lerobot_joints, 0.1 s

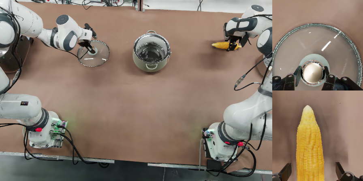R joints -16 42 4 -98 -4 140 -97, 659 -664 14, 0 1 -100, 100 -2 0, 86. L joints 1 22 -20 -136 0 170 33, 525 329 53, 16 -19 -97, -76 -65 0, 47. Camera -174 -28 1071, 37 2 -93, 7 -100 1
{"right_j1.pos": -16.1, "right_j2.pos": 41.7, "right_j3.pos": 3.9, "right_j4.pos": -97.8, "right_j5.pos": -4.2, "right_j6.pos": 140.3, "right_j7.pos": -96.7, "right_grip.pos": 100, "left_j1.pos": 1.2, "left_j2.pos": 21.7, "left_j3.pos": -20.0, "left_j4.pos": -135.7, "left_j5.pos": -0.4, "left_j6.pos": 169.7, "left_j7.pos": 33.0, "left_grip.pos": 55}

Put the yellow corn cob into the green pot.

{"right_j1.pos": -16.1, "right_j2.pos": 41.7, "right_j3.pos": 3.9, "right_j4.pos": -97.8, "right_j5.pos": -4.2, "right_j6.pos": 140.3, "right_j7.pos": -96.4, "right_grip.pos": 100, "left_j1.pos": 1.0, "left_j2.pos": 21.2, "left_j3.pos": -19.7, "left_j4.pos": -136.3, "left_j5.pos": -0.3, "left_j6.pos": 169.9, "left_j7.pos": 32.7, "left_grip.pos": 8}
